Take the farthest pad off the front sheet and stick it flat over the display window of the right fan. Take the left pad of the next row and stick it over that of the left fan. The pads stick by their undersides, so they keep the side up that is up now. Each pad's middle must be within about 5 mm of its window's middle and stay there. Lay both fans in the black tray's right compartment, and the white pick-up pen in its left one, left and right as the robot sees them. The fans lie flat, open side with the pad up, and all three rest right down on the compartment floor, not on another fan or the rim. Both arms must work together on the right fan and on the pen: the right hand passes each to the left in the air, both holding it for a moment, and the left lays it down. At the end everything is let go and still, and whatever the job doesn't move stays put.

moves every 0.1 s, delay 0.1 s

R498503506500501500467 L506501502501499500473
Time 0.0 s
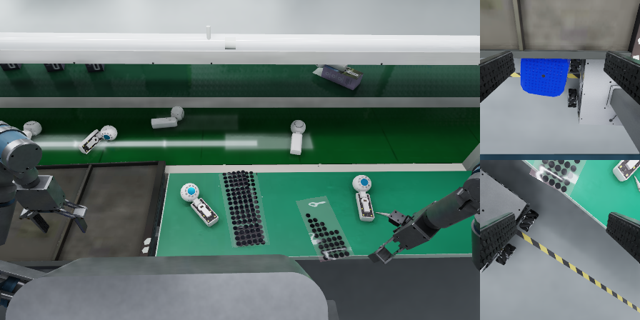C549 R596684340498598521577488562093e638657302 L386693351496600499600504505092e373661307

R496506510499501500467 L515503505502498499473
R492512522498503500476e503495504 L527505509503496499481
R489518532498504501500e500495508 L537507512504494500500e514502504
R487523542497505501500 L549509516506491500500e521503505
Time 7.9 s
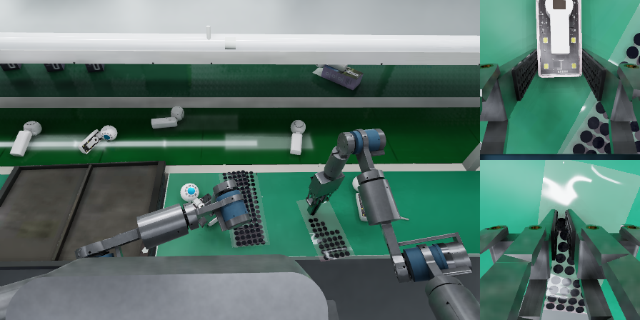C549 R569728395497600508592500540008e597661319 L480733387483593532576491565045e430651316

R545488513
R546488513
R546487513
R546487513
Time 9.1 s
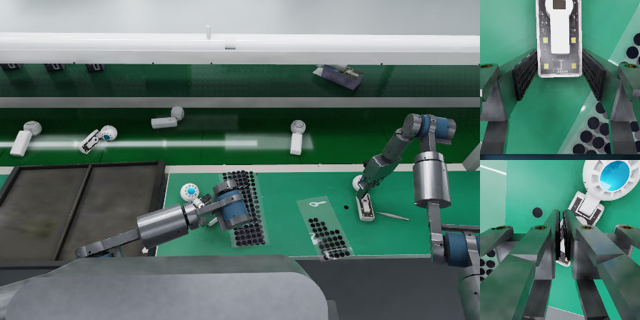C549 R611721406497600509592499540003e613650324 L480733387483593532575491565045e430651316

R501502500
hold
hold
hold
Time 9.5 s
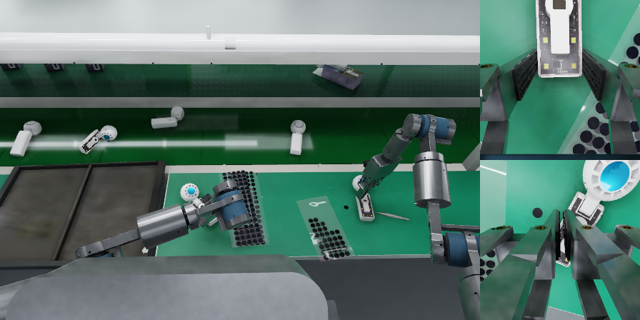C549 R610721406497600509592499540003e613651324 L480733387483593532575491565045e430651316

R495502500500497500528
R490504500500495500528
R485507501500494500519
R483510501500493501500
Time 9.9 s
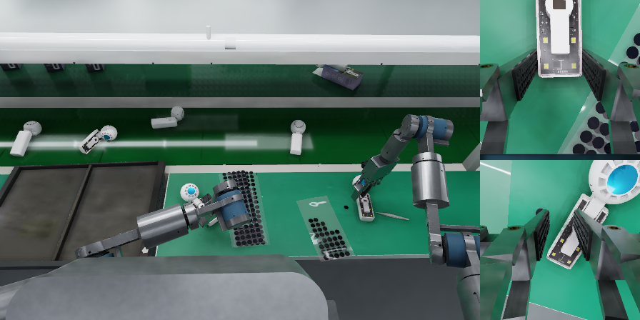C549 R608722406496600509590499544029e613651324 L480733387483593532575491565045e430651316

R487510499500495501500
R492509498
R495510498
R496510499500499500500
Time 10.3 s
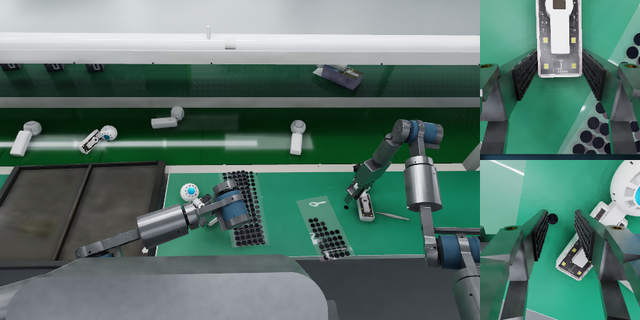C549 R604727406495600508587500549030e611653323 L480733387483593532575491565045e430651316

R497510499e491506498
R497509498e491506498
R497505498
hold
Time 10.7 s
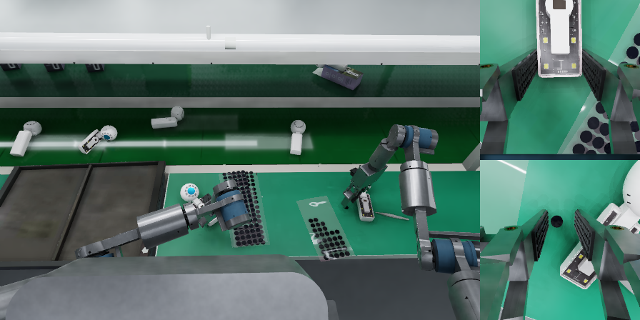C549 R602731405495600508587500550030e608655322 L480733387483593532575491565045e430651316

hold
hold
R498504500
R496508501
R497508500
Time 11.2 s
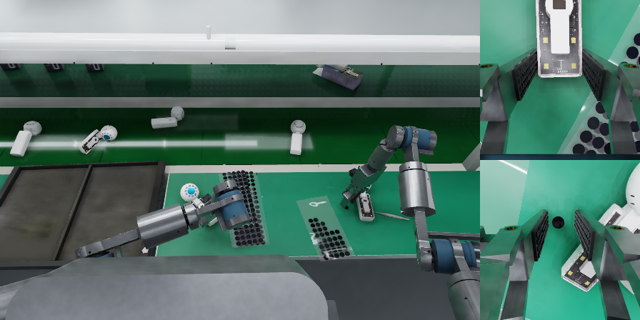C549 R601732406495599509587500550030e608656322 L480733387483593532575491565045e430651316

R498507499
R499506500
R500505500
R500502500
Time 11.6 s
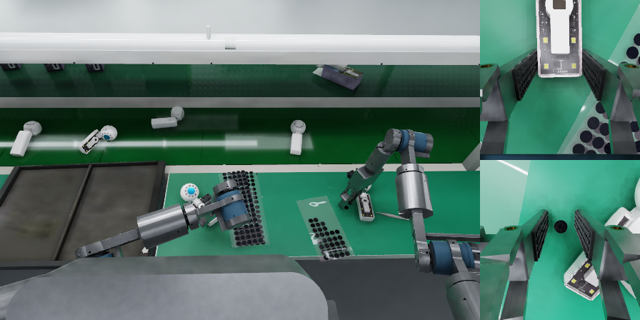C549 R601734406495599509587500550030e607656321 L480733387483593532575491565045e430651316

hold
hold
hold
R500500500500500499494
R500499500500500499494
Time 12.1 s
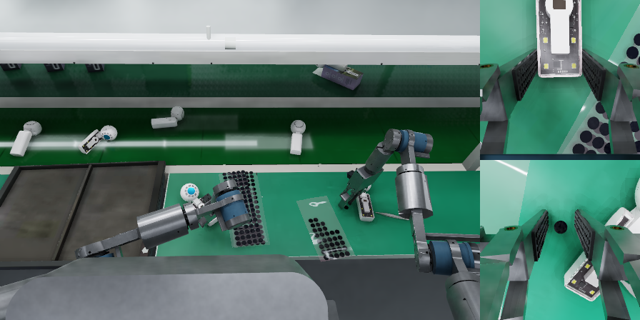C549 R601734406495599509587500549030e607656321 L480733387483593532575491565045e430651316

R500498500500500500487
R501499500500500500491
R500500500500500500488
R500500500500500500493
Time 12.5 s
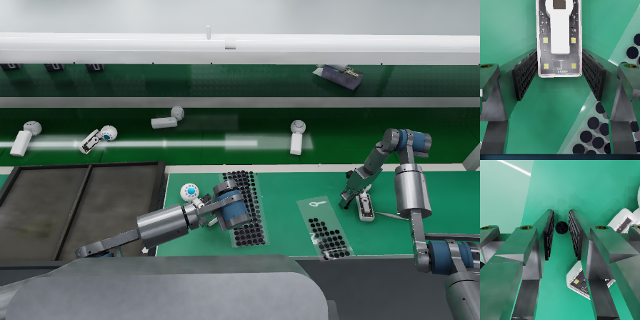C549 R600734405495600509587500550016e607656322 L480733387483593532575491565045e430651316

R500501500500500500493
hold
hold
hold
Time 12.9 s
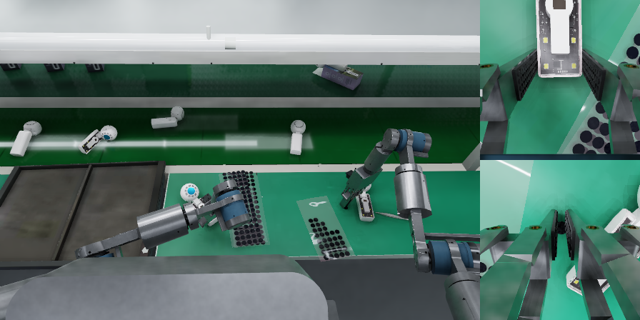C549 R600734405495600509587500550008e607656322 L480733387483593532575491565045e430651316

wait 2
R500501500500500500512
R501500500500500500512
R500499500500500500521
R500499499500500500514
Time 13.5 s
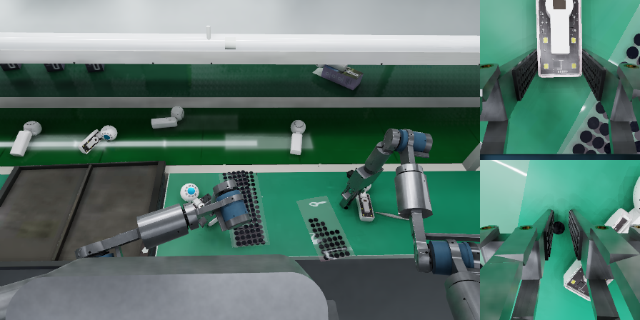C549 R601734406495599509587499549020e607656322 L480733387483593532575491565045e430651316

R501499499500500500509
R501499498
R501500498
R501501499
